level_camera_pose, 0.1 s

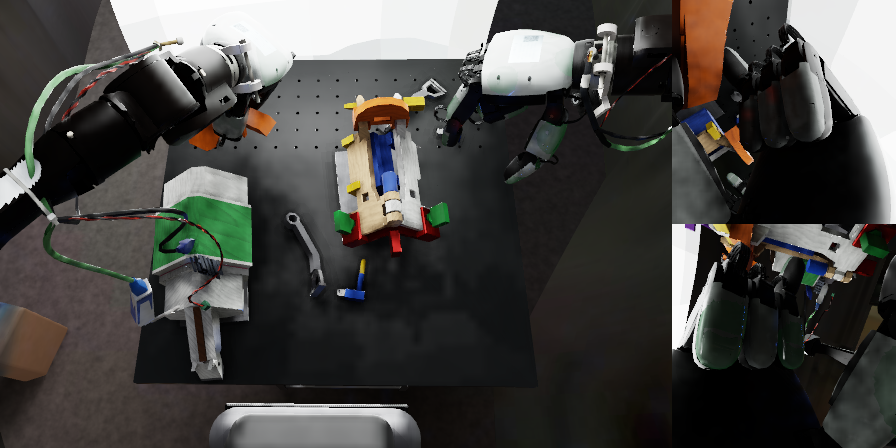R 159 573 333, -48 64 -60, 82 8 -57, 64, tips 38 116 70, 42 29 81, 23 76 1, 39 72 -12, 53 71 -25. L -137 599 406, 17 97 -20, 44 11 89, 29, tips 33 -100 76, 36 -48 83, 15 -76 10, 30 -76 -4, 44 -76 -15. Camera 700, -2 92 39, 100 3 0
R540643333452564440582508443064t500500500i500500500m500500500r500500500l500500500 L466650351517597480544511589029t500500500i500500500m500500500r500500500l500500500

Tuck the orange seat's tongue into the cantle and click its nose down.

R540643333452564440582507443070t500499500i500501500 L472642347512595470552519583014t500499500i500501500
